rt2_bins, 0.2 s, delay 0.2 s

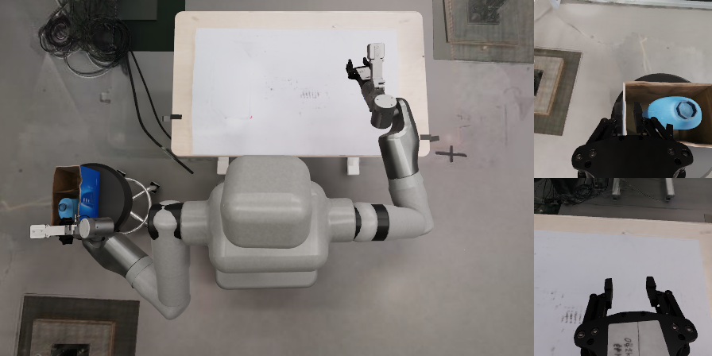R 512 -295 213, 83 11 -55, 14 -99 1, 41. L -32 701 65, -6 79 -61, 100 8 0, 15. Camera -10 7 1323, 13 -1 -99, 1 -100 1

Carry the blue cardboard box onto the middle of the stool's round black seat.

0 128 128 128 128 128 128 102 128 128 126 128 128 128 200
